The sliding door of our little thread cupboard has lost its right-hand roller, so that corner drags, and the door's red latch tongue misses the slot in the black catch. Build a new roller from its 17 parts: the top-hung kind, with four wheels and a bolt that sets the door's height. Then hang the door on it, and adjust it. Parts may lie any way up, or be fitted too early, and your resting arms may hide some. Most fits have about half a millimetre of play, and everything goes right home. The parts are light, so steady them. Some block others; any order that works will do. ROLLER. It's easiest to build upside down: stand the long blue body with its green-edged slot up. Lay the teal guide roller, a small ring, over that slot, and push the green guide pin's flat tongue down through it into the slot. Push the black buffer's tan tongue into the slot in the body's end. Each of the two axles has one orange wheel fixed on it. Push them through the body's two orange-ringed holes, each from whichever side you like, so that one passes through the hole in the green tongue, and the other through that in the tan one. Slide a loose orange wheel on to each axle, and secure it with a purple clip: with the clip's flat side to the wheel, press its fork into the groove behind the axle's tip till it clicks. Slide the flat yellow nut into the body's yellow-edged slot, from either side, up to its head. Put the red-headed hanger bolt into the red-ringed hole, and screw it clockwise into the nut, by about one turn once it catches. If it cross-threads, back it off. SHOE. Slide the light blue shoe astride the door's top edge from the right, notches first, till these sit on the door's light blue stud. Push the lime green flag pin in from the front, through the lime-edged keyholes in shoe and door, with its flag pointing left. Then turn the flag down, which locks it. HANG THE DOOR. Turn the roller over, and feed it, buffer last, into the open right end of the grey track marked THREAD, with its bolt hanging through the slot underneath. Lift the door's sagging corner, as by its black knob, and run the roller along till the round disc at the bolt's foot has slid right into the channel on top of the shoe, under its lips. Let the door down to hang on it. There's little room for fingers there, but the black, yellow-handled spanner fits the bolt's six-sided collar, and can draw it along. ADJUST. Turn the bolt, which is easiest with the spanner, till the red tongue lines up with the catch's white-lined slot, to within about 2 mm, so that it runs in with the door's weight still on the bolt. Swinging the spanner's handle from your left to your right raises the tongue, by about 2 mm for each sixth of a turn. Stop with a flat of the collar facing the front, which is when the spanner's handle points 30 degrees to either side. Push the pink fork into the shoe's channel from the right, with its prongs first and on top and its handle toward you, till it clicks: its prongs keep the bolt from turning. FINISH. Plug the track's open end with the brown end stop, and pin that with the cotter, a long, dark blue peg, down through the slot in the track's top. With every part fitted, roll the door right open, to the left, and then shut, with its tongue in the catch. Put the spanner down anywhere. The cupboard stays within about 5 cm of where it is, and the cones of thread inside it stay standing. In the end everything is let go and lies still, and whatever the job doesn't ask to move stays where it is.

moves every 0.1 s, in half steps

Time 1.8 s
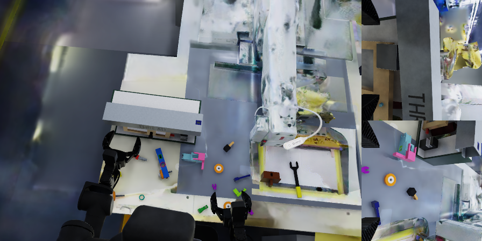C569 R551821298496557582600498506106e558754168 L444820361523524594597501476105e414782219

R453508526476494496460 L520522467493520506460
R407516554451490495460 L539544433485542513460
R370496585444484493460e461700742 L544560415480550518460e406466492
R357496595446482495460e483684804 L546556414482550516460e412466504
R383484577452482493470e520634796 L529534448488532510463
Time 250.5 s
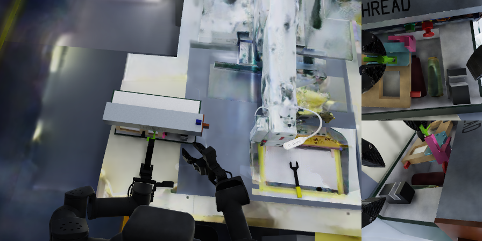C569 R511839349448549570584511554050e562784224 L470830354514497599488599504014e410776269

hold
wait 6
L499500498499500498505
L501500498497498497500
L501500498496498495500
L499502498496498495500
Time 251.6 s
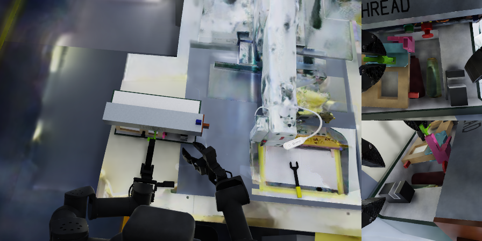C569 R511839349449550570584510554050e562784224 L471829354513498599490599503014e411776269

L501502502
L498502509
L500500515
L501498518
L502498516
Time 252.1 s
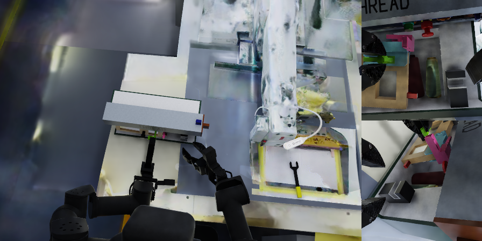C569 R511839349449550570584510554050e562784224 L472830356513499599491600503014e411776270

L501500510
L499500504
hold
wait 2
L501500510
L501498518
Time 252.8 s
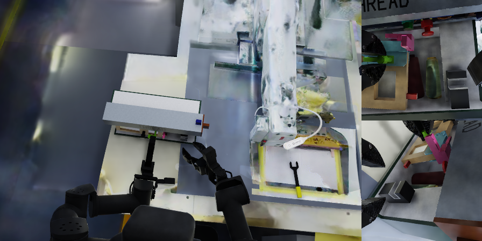C569 R511839349449550570584510554050e562784224 L472830357513499599491600502014e411776271

L502498520
L503498518
L502500514
L502500514
L502500514
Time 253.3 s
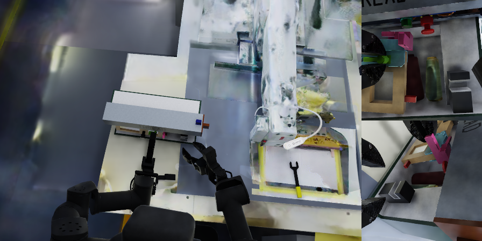C569 R511839349449550570584510554050e562784224 L472830362513499599491600502014e413775273

L502498516
L503500510
L501500504
hold
hold
hold
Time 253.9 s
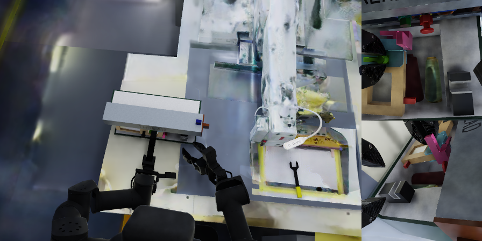C569 R511839349449550570584510554050e562784224 L473830363513499599491600502014e413775273

L498500501498500486490
L498502501496500470490
L496502501494500464490
L494502502494498464490
L494502502496498464490
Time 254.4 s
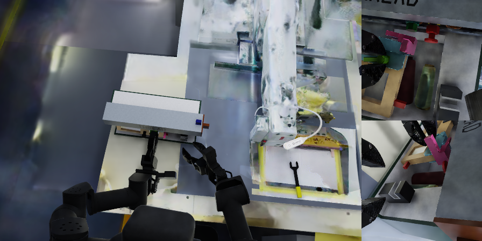C569 R511839349449550570584510554050e562784224 L474830363513499599518598498014e410775271

L496502501496498464490
L494502502496500464490
L494502502494500464490
L492502502494498464490
L494502502496498464490
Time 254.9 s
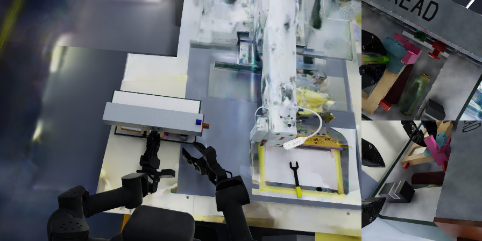C569 R511839349449550570584510554050e562784224 L474830363514500599547588494014e408776268

L494502502496498466490
L494502502496498466490
L496502501496498464490
L496502501496498464490
L498502501494500464490
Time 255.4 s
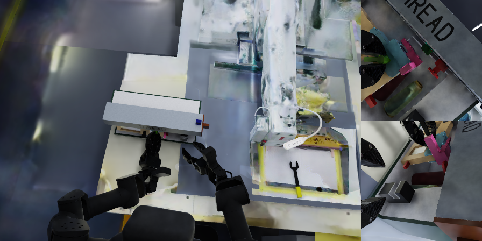C569 R511839349449550570584510554050e562784224 L474831363513499599575566490014e409777266

L498502501494500464490
L499500502496500464490
L501500502496498464490
L500500500496498464490
L501500502496500464490
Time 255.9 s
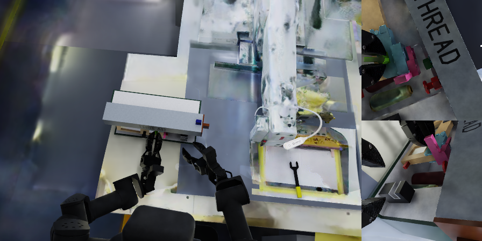C569 R511839349449550570584510554050e562784224 L475831363513500599592537488014e412779263

L501500502496500464490
L501500502494498464490
L501500502494498464490
L500500500496500464490
L498500501498500480490
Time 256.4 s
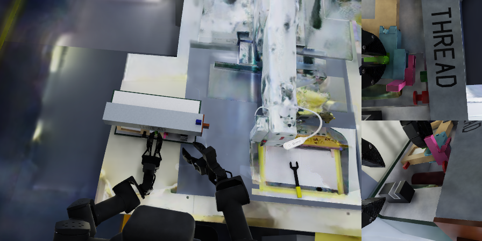C569 R511839349449550570584510554050e562784224 L475831363514500599599507486014e417781261

L496498501498498494490
L499498502
hold
hold
hold
Re527492509
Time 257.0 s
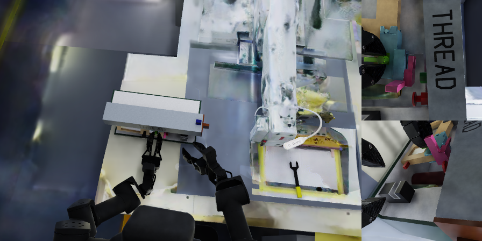C569 R511839350449549570584510554050e563783225 L475831363513500599599506487014e417781260

Re555484518
Re566478527
R499504498e567474531
R501504498e571470536
R505506496e574464541
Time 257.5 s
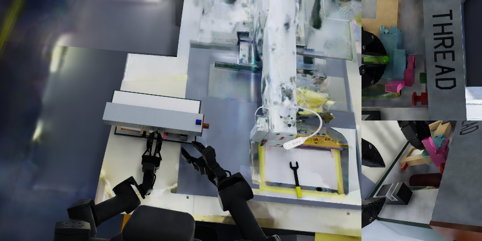C569 R510838350448548570583510555050e575779230 L475831363513500599599506487014e417781260

R509508495e573458546
R513510494e573454550
R515512496e568450555
R518510497e563446561
R522512496e557444563
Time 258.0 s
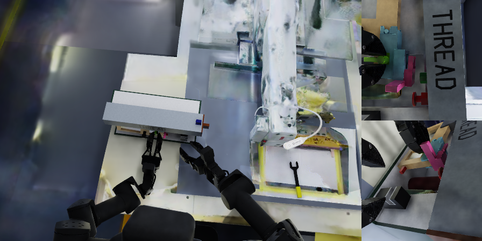C569 R508838350447548570582510556050e587771241 L475831363513500599599506487014e417781260

R524512497e552442564
R527512499498506499500e545440568
R527512501498506499500e540436576
R529512500497506497500e534430584
R536514502497506497500e532434574
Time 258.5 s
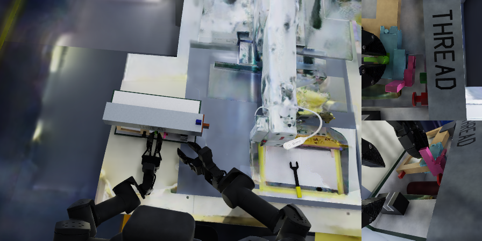C569 R505837349444547569581511558050e592764251 L475831363513500599599506487014e417781260

R547516503496508495500
R555518505496510495500
R556516507496512495500e522460533
R549516505495512497500e520462534
R554516505496512495500
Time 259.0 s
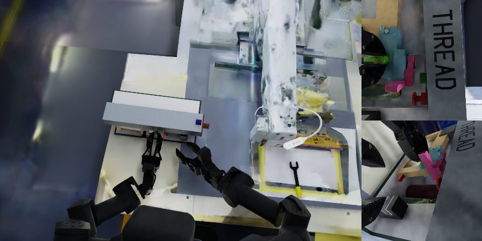C569 R503837348443547568580511559050e593760256 L475831363513500599599506487014e417781260

R560518508496514495500
R560518508495514495500
R539512505497508497500
R521506502
R512506499
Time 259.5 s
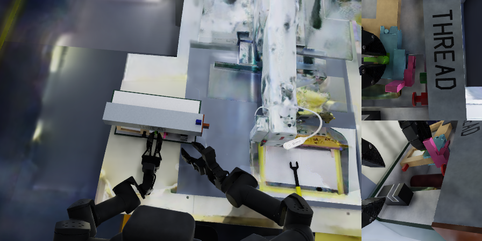C569 R510839349448549570583510555050e595758257 L475831363513500599599506487014e417781260

R508504500
R504502501
hold
hold
hold
hold
